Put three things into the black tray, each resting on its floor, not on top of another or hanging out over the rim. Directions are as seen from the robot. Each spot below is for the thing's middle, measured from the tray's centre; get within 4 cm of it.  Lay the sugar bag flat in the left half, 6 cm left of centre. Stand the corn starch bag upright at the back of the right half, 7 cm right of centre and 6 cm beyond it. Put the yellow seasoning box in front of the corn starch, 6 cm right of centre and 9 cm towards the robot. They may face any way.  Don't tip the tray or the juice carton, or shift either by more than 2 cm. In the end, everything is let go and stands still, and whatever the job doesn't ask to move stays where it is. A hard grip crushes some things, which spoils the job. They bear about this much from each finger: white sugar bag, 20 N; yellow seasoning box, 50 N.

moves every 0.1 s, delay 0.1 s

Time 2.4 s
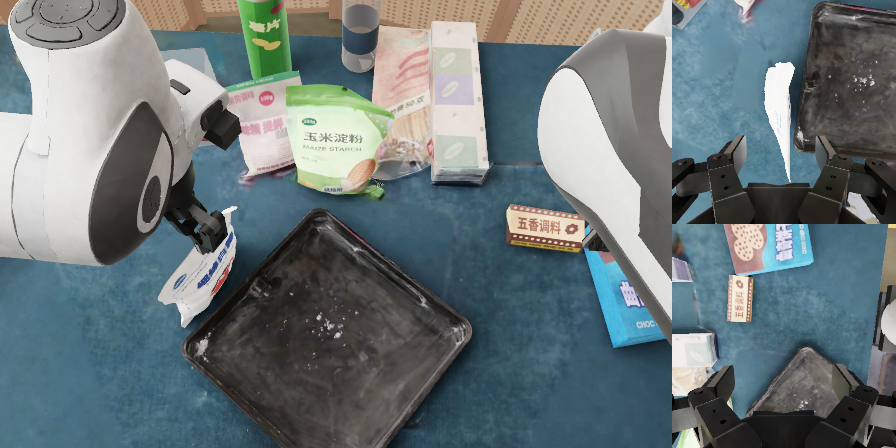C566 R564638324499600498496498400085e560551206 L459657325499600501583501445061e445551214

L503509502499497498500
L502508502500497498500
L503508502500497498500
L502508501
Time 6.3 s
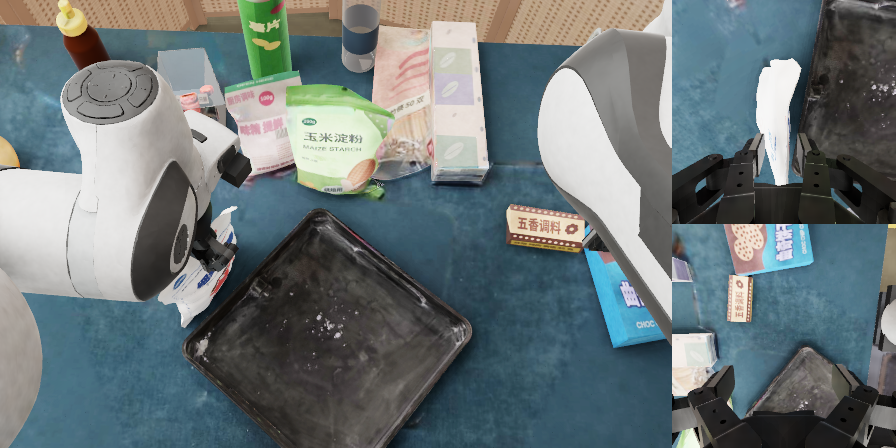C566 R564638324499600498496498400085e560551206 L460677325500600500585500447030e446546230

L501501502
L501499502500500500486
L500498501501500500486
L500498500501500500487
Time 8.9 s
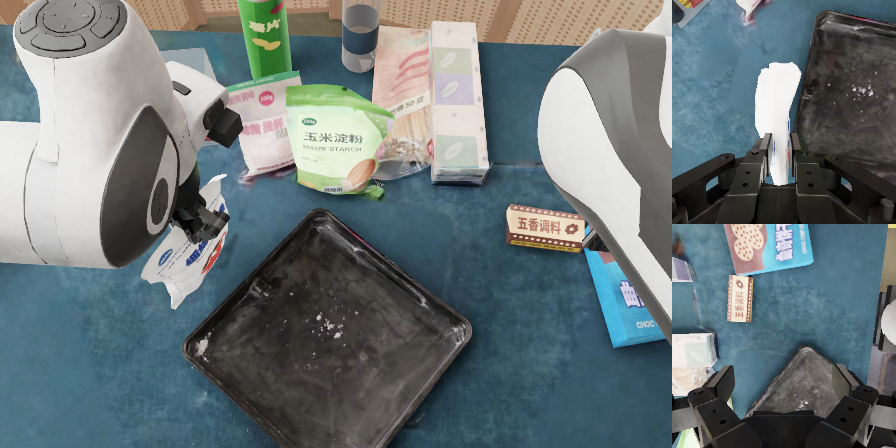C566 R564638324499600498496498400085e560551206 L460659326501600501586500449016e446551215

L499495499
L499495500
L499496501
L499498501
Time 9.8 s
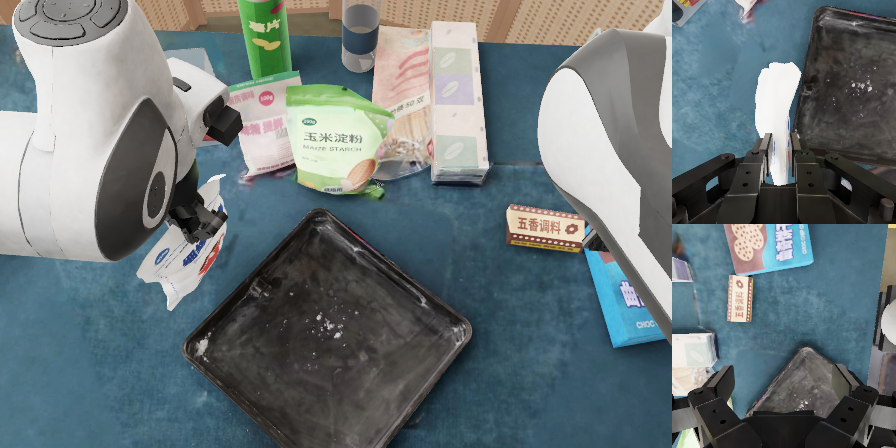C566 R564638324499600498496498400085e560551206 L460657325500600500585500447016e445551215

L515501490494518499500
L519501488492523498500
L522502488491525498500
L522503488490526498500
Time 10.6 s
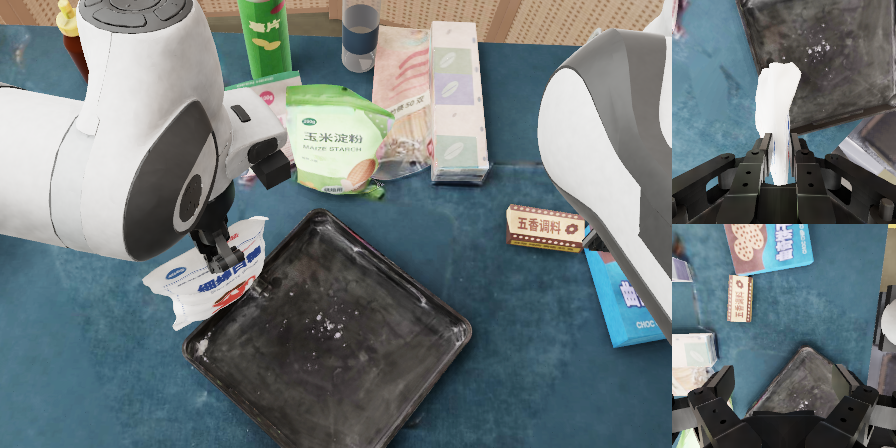C566 R564638324499600498496498400085e560551206 L470656316497599487552490415016e441550217

L524506490488527498500
L524506489488527498500
L524506489488527498500
L525506489488527498500
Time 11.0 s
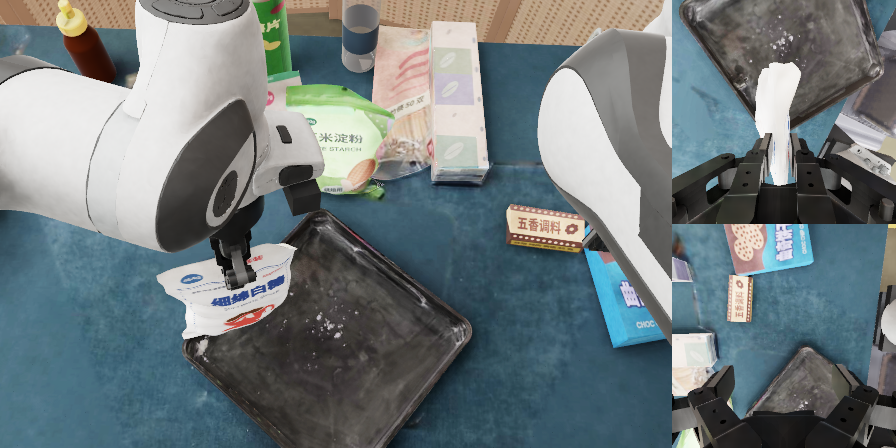C566 R564638324499600498496498400085e560551206 L476657311493597479527481406016e439548222

L525506489488527498500
L525506488488527499500
L524508489488527499500
L523510489488528499500
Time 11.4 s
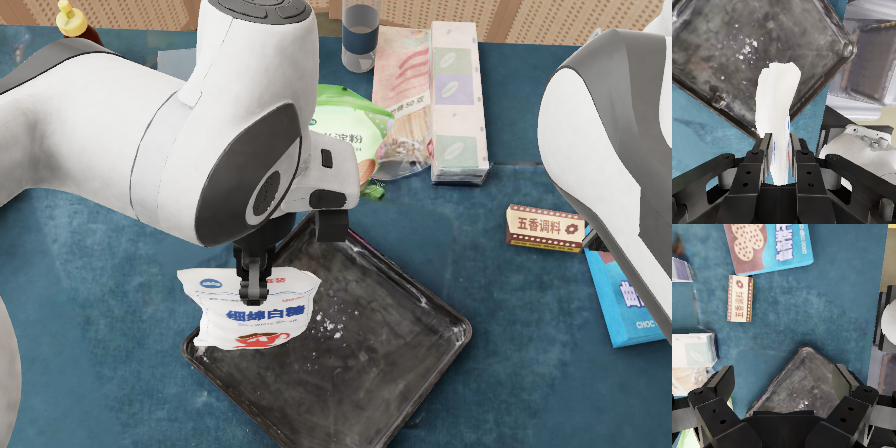C566 R564638324499600498496498400085e560551206 L481657307487595472501472404016e439546227

L520513490488528499500
L517515491487528499500
L513518493487528499500
L510520495487527499500
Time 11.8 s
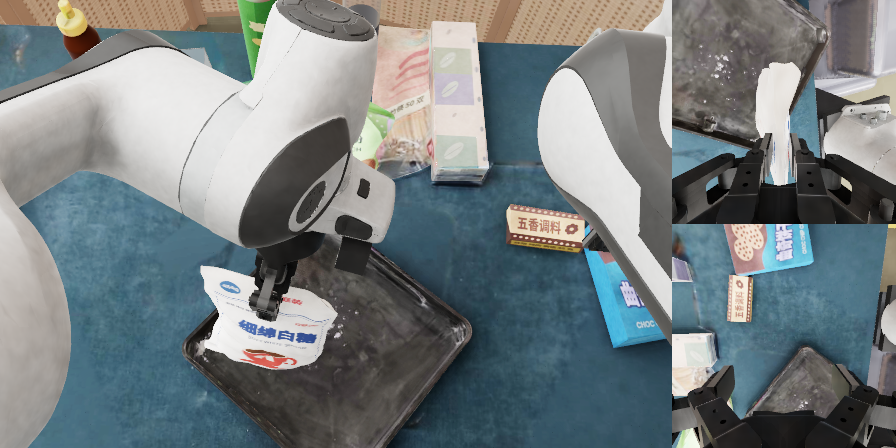C566 R564638324499600498496498400085e560551206 L485659303479593468475464410016e440545234

L506523497488527499500
L504525498488526499500
L502526498489524499500
L502526499489523499500
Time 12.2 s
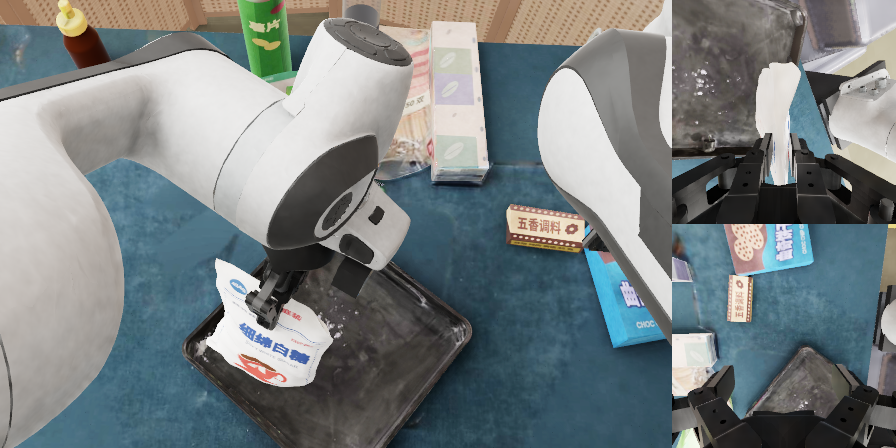C566 R564638324499600498496498400085e560551206 L484663303472590466455457422016e442544240

L503525499491520499500
L503524500492517498500
L503523500494511498500
L503521500496507499500
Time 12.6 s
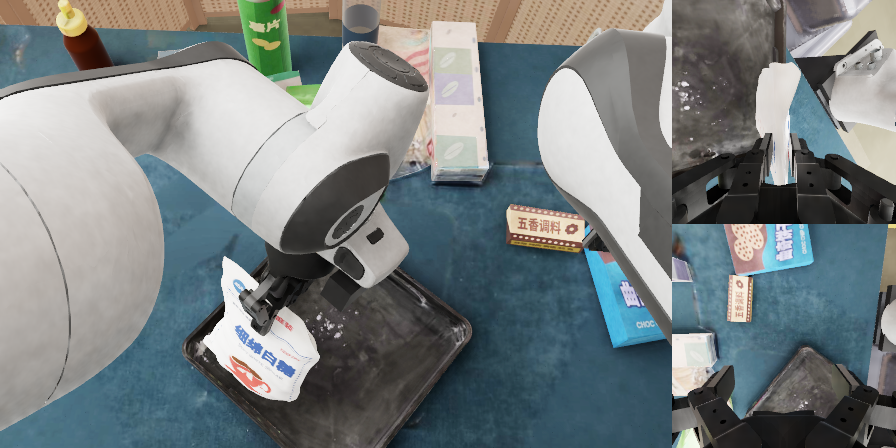C566 R564638324499600498496498400085e560551206 L482668302465587465441451436016e444544246

L502520500498504499500
L501519499498503499500
L501518498498502499500
L499518497498502499500
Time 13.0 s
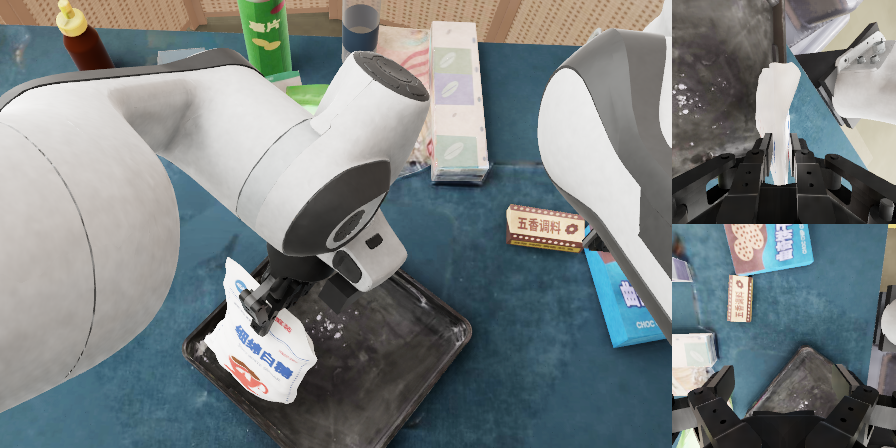C566 R564638324499600498496498400085e560551206 L482671303464587465440450437016e445544249

L498519497
L498517497
L499515498
L500513498
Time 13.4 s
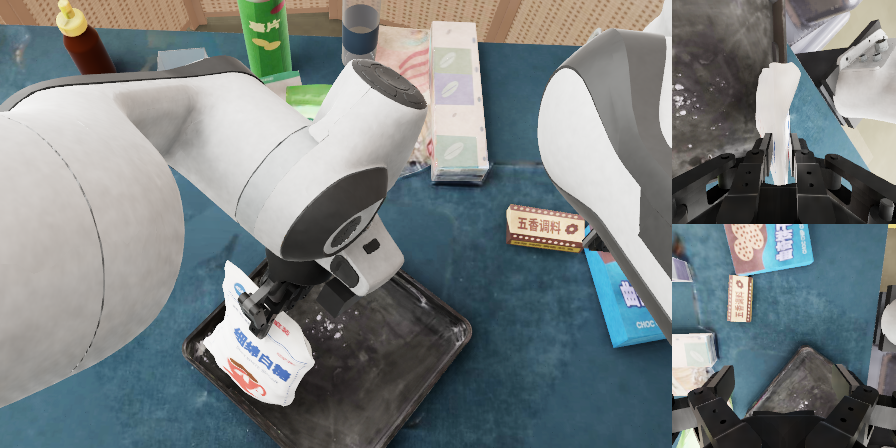C566 R564638324499600498496498400085e560551206 L482672303464586465440450438016e445544250

L501512499
L501511499
L501511499
L500510498
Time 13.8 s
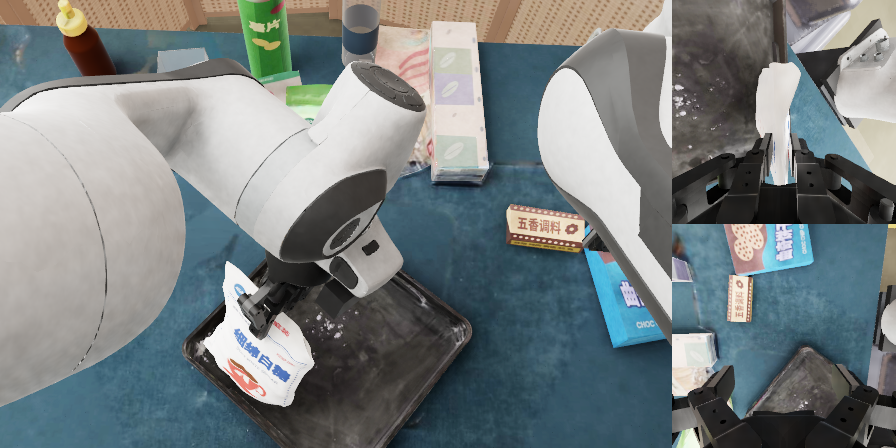C566 R564638324499600498496498400085e560551206 L482673303464587465440450438016e445544250

L500508499
L500504499
hold
hold
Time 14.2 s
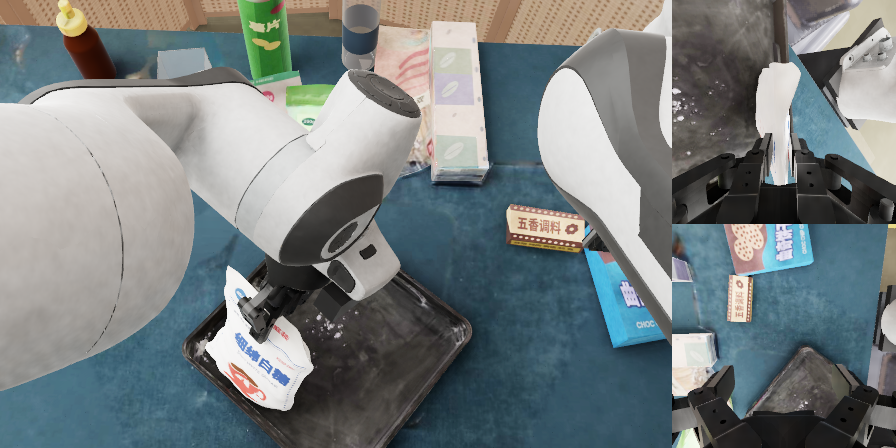C566 R564638324499600498496498400085e560551206 L481676302464586464439449439016e446544252

L501497500
L501497500
L501497501
L501497501
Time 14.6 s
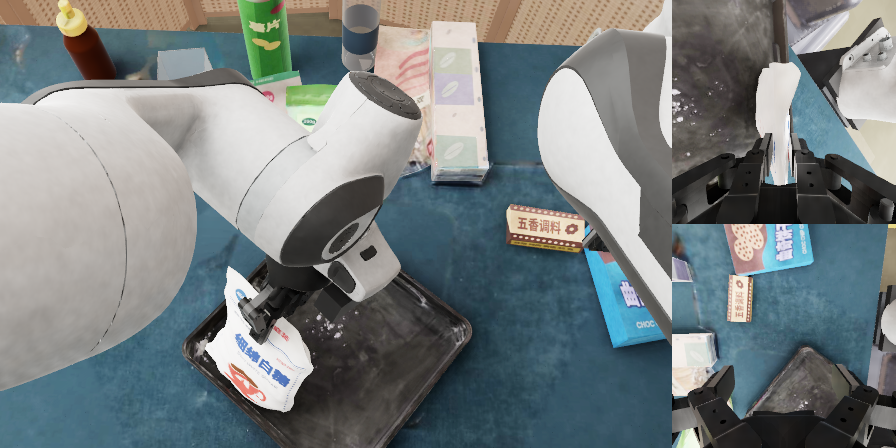C566 R564638324499600498496498400085e560551206 L482676302464586464439449439016e446544252

L501497501
L501498500
L500498500
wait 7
L500501499
L500504499
L504504503500500500516
L509504508500500500516
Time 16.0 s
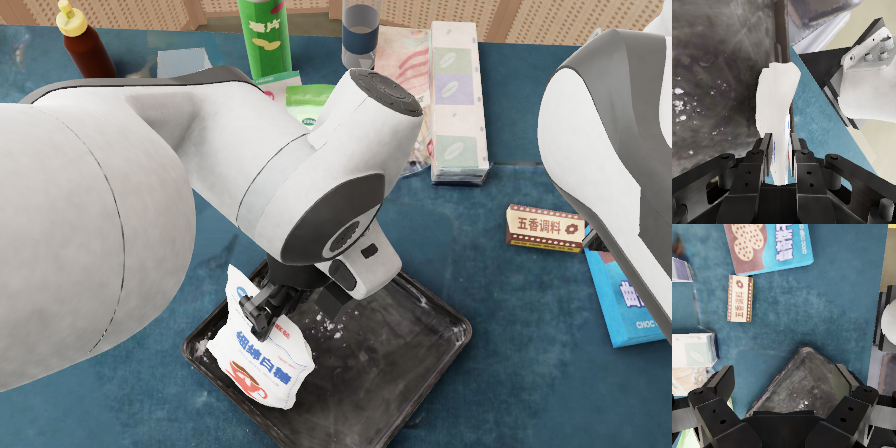C566 R564638324499600498496498400085e560551206 L482676303464586465439450439017e446544252

L518510518500500500526
L525517526500500500514
L529530529499500501521
L530543531498499502510
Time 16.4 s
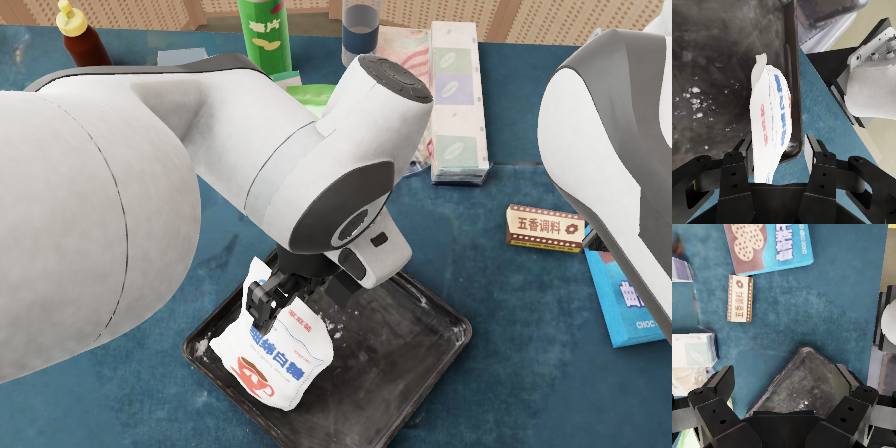C566 R564638324499600498496498400085e560551206 L487674308466588467437453438044e448545256

L528555527497499502517
L525562524496498502508
L521563519496498503511
L517561517497498503505
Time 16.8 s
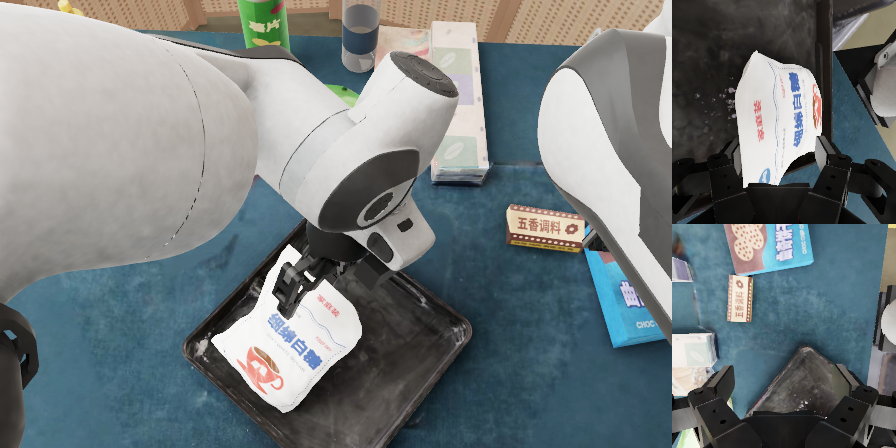C566 R564638324499600498496498400085e560551206 L493684314466588467437453439061e452548269

L516555516498498503509
L515550517499498502505
L516529518499499502505
L517511518
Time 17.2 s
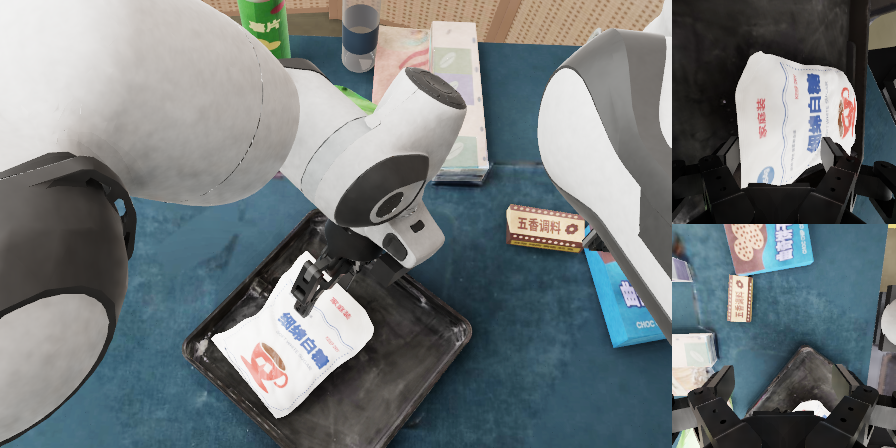C566 R564638324499600498496498400085e560551206 L498696318466587464437451440070e457554282

L512490515
L505475511501500503500
L501466507500500503500
L499472502
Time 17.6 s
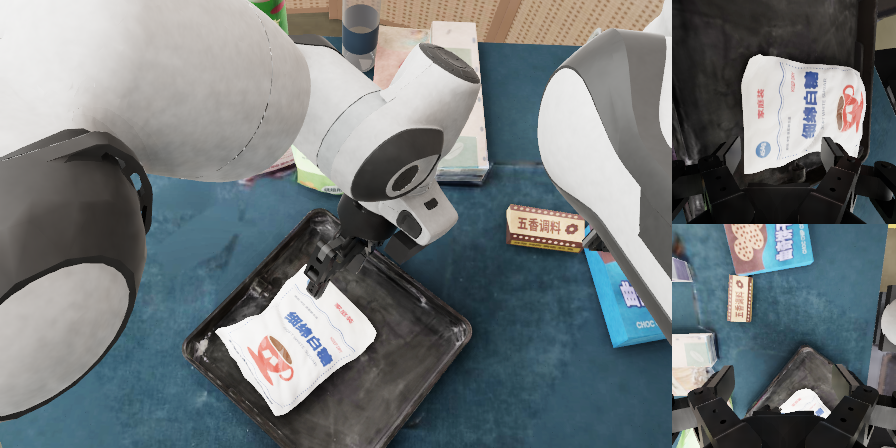C566 R564638324499600498496498400085e560551206 L501689324466587465438451439070e457554283

L487474497502500500500
L477477494503500497500
L467478491503500495500
L468484489502499495500
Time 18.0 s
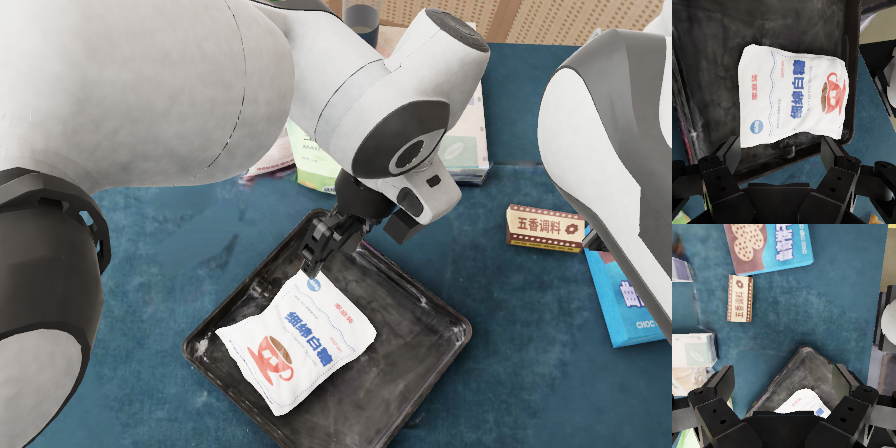C566 R564638324499600498496498400085e560551206 L497680326466589469437454437070e454550275

R501507505 L464486488503499494500
R503513509500501498500 L462488489504499493500
R504520514 L459489489505499492500
R504521513 L466493490504499493500
